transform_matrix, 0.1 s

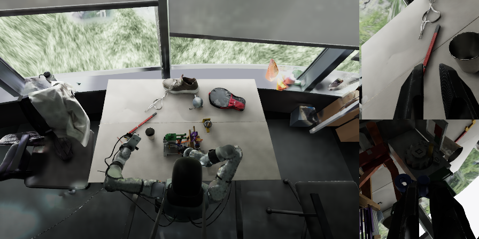R 241 40 159, 45 55 -70, -12 82 56, 11. L 303 296 156, 89 -15 -43, -36 -80 -48, 15. Camera -92 37 1154, 46 1 -89, 7 -100 2
right matrix: -0.883 -0.120 0.454 0.241 0.172 0.817 0.550 0.040 -0.436 0.564 -0.701 0.159; gripper: 0.011
left matrix: 0.274 -0.361 0.892 0.303 -0.579 -0.802 -0.146 0.296 0.768 -0.476 -0.429 0.156; gripper: 0.015

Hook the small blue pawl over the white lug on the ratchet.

right matrix: -0.883 -0.118 0.455 0.245 0.174 0.817 0.550 0.039 -0.437 0.564 -0.701 0.159; gripper: 0.000
left matrix: 0.273 -0.360 0.892 0.303 -0.578 -0.803 -0.147 0.296 0.769 -0.476 -0.427 0.156
